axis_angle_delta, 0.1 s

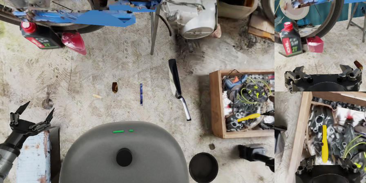R 217 -694 133, -1 1 -100, 97 25 -1, 44. L 298 328 240, 77 -24 -59, -29 -96 2, 97. Camera 305 0 894, 7 -8 -99, -1 -100 7

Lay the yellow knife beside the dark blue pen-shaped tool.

right position: 0.1 1.2 -3.6; rotation: -0.41 -0.87 0.26 0.3; gripper: 4.5
